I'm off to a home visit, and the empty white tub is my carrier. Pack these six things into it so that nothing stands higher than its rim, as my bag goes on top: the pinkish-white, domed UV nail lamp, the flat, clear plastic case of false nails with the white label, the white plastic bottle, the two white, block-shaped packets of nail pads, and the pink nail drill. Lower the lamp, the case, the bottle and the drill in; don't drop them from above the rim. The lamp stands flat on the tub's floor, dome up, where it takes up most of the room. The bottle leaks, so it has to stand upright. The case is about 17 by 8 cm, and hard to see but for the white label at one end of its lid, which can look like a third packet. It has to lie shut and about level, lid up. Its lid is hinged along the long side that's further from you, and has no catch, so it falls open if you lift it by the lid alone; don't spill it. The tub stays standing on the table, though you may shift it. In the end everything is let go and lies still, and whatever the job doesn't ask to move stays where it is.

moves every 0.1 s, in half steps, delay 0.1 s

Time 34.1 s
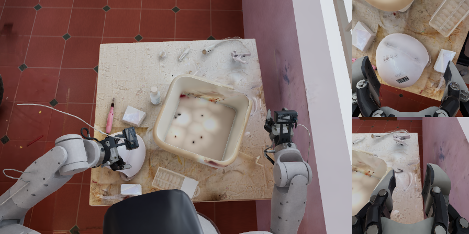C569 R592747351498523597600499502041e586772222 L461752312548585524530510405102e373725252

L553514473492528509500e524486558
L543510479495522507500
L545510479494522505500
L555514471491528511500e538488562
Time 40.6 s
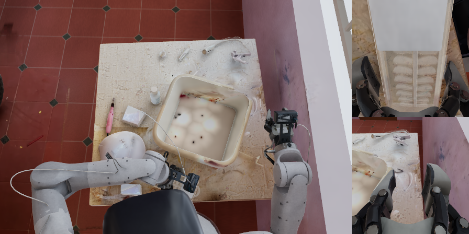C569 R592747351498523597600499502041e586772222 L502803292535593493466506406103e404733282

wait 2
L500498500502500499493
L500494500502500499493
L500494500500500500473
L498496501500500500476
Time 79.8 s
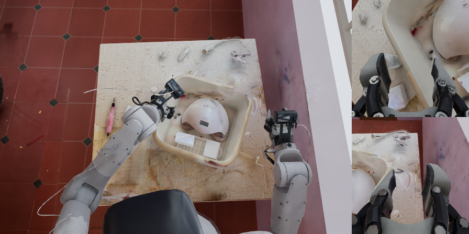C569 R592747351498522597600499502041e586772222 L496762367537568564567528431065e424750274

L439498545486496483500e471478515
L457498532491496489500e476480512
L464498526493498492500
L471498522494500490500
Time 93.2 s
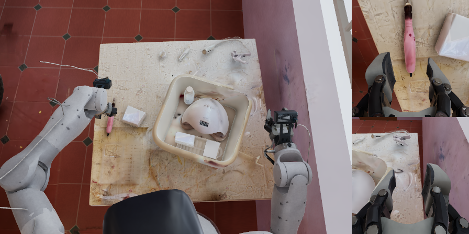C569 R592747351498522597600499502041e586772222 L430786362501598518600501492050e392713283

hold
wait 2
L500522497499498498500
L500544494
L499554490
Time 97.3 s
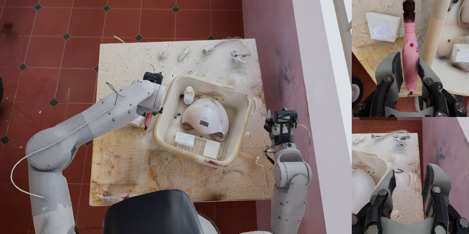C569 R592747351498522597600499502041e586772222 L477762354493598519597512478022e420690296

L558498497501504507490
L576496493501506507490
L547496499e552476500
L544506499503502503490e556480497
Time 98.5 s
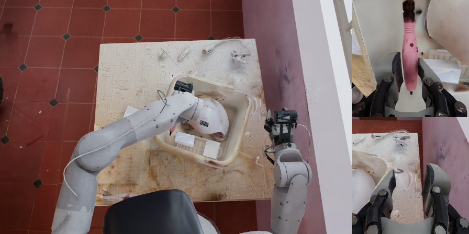C569 R592747351498522597600499502041e586772222 L500777353486596522594520474022e447696297

L500560497
L499548498
L499538498
L502532499
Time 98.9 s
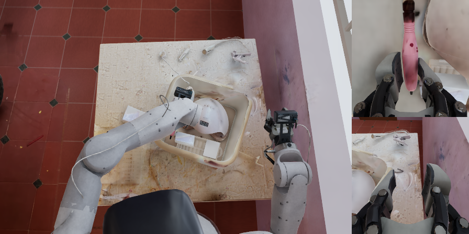C569 R592747351498522597600499502041e586772222 L500789353486597522594520474022e449703296

L502526499
L500516500
L500512500
L501512502
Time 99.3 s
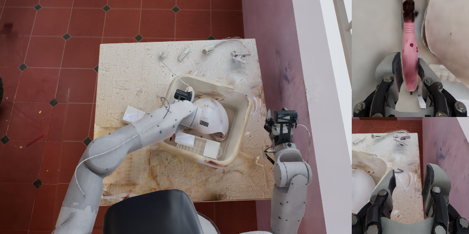C569 R592747351498522597600499502041e586772222 L500793353486597522594520474022e450706296

L500514500
L500514500
L500514500
L501514502
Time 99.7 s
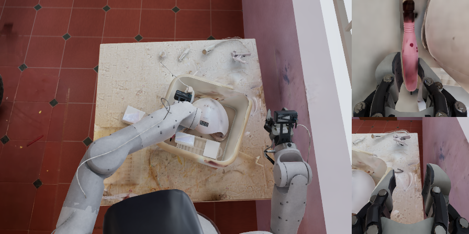C569 R592747351498522597600499502041e586772222 L500795353486597522595520474022e450708295

L501508502500502500514
L500502500500502500512
L500500500500500500509
hold
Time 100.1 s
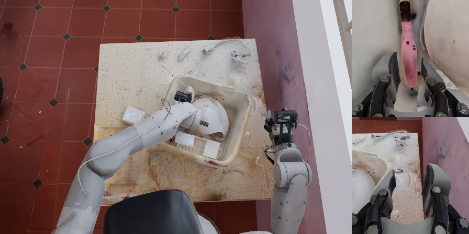C569 R592747351498522597600499502041e586772222 L500796353486597522594520473032e451709295

hold
hold
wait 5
L503456500
L506412498
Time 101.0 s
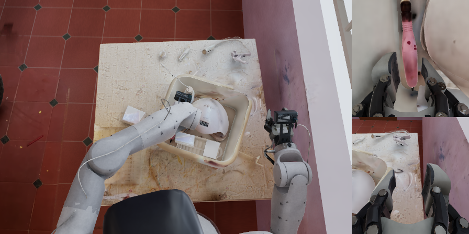C569 R592747351498522597600499502041e586772222 L500796353486597522594520474033e451709295

L508386501
L508386501
L498388504
L487390506502502499500
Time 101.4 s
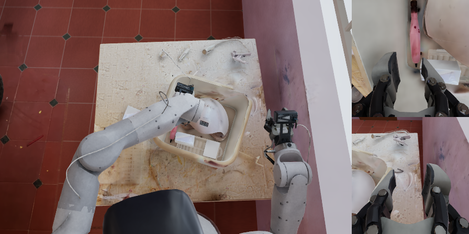C569 R592747351498522597600499502041e586772222 L501775352485597521594520474033e447695297

L459428511500506494540
L442464516501508492540
L434486515498506491540
L437492512498508491536
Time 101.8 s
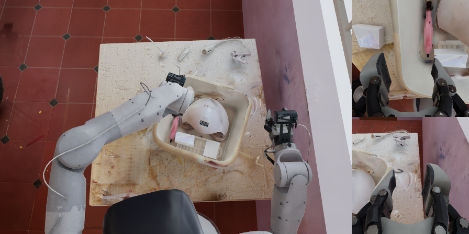C569 R592747351498522597600499502041e586772222 L492763355489597522594517470070e436687297

L432498514498510491525e431486494
L432502514498508491511e434488491
L428500515498508494500
L428502515496508493500
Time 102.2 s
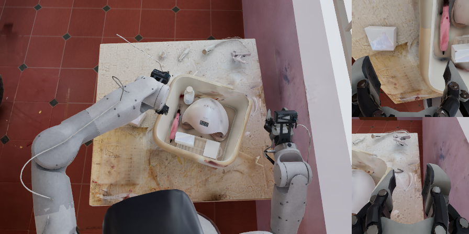C569 R592747351498522597600499502041e586772222 L479762358497598520593510464101e422685296

L430502513498508491500
L428508515498508491500
L430510513498508491500
L430512513498506491500
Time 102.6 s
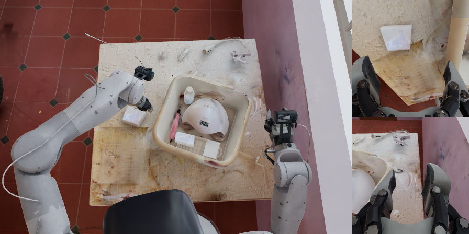C569 R592747351498522597600499502041e586772222 L464763362504598519591504458101e411686293

L453536509
L476562505
L487570498497502500500
L493544498
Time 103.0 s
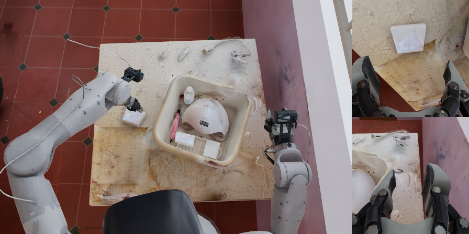C569 R592747351498522597600499502041e586772222 L456771364508598518590501456101e405690292

L499534498
L503534500
L500536497
L499530498
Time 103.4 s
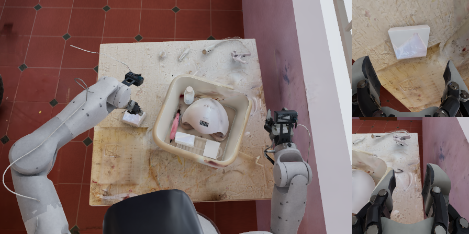C569 R592747351498522597600499502041e586772222 L455778364508598518590501456101e406694292

L500524500
L502520499
L502516499e497518500
L502514499e497518500
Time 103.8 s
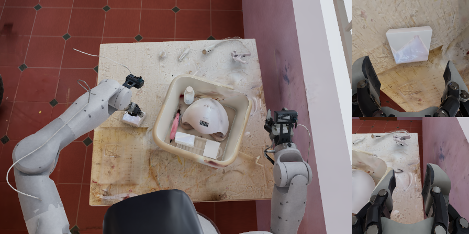C569 R592747351498522597600499502041e586772222 L455782364507598518590501456101e407696293

L505514496
L500512500
L501510502
L503506500
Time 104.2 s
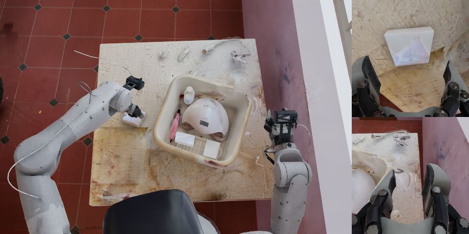C569 R592747351498522597600499502041e586772222 L455785363508598517590501456101e406699293

hold
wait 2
L500524500502494499500
L500548500503488497500
L500556497502488499500
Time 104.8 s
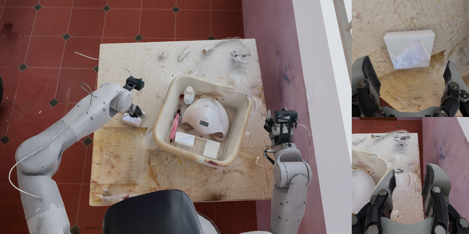C569 R592747351498522597600499502041e586772222 L455788364508598519591501458101e407700293

L499550496500492500500
L499544498
L499542498
L499526498498500501464
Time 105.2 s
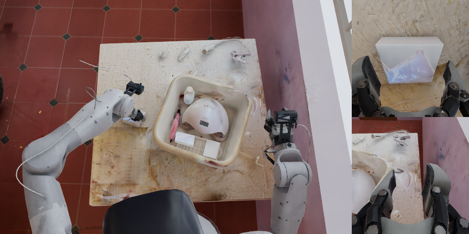C569 R592747351498522597600499502041e586772222 L455798364507598520593501463101e408705293

L499510498498500501464
L500500500500500500476
L499500498500500500485
L499500498500500500485
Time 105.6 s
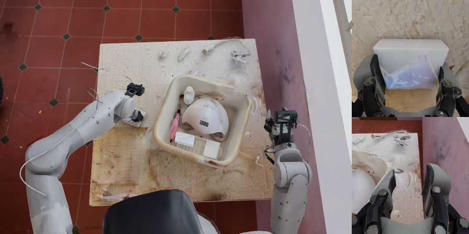C569 R592747351498522597600500502041e586772222 L456800364507598520593501463081e409706293

L499500498500500500485
L499464498
L499426498
L502402506
L502402506e478468493
L503402503e479472491
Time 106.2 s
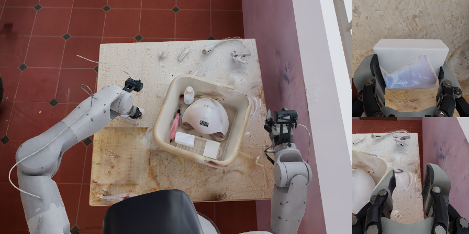C569 R592747351498522597600500502041e586772222 L455787363506598519593501463081e406700292

L505402503
L505402506
L501402504
L501438504
